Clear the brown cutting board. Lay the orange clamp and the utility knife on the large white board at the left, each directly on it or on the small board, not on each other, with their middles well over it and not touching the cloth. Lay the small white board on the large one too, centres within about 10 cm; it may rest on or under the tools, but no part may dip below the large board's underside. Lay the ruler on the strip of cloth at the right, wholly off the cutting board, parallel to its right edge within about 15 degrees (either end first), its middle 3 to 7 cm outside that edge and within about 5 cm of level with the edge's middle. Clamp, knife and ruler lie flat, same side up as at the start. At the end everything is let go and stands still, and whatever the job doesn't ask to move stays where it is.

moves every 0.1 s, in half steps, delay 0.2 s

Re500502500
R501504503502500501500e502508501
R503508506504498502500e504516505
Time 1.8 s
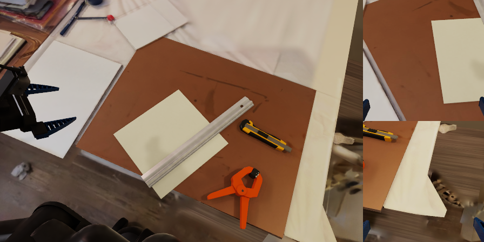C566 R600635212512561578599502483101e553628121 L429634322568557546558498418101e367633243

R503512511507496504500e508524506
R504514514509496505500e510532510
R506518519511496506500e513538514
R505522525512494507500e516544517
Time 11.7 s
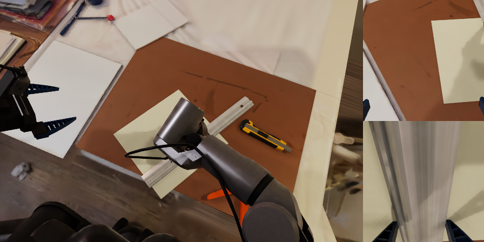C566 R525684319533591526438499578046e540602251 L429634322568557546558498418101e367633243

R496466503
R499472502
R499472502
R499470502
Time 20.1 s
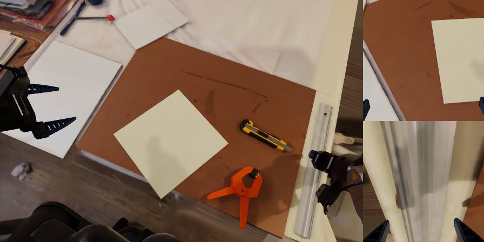C566 R615679299517590540408499540063e591606206 L429634322568557546558498418101e367633243

R495470493512500495500
R496476495509498496500
R498476492509498496500
R498472492509500496500
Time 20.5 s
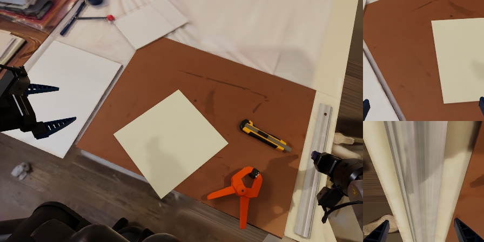C566 R614674297520586548408499540063e592603199 L429634322568557546558498418101e367633243

R497476494508500498500
R496486498
R498494499
R499496502
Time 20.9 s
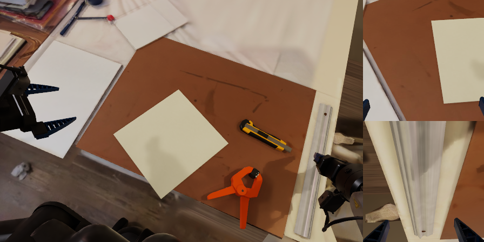C566 R614670296521582552408499540063e593602194 L429634322568557546558498418101e367633243

R499496502
R499496502
R499496502
R499496502
R499496502
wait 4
Le499498502
L500498504503504504500e500494504
L502496510505506507500e499488511
L504496514508510511500e499482515
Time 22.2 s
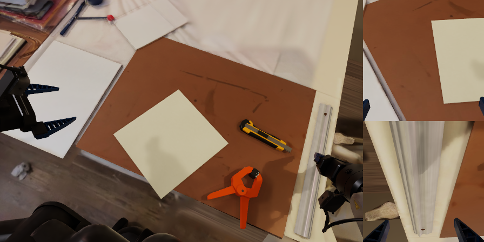C566 R614669296521582553408498540063e593602193 L429634322568557546557499418101e367633244

L505496521513512514500e499476520
L506496526514514517500e498472524
L510496528515518519500e499464531
L513494532517522523500e502460535
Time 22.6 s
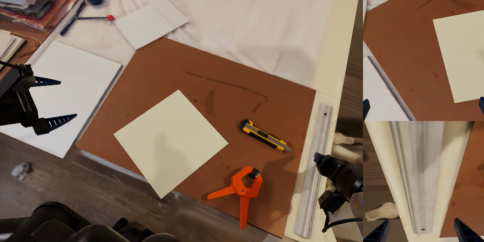C566 R614669296521582553408498540063e593602193 L430633325567559545550510414101e367629247

L515494535519524524500e504456539
L519494540520526527500e507454542
L522498544521528529500e511452547
L526500544521532529500e516452550
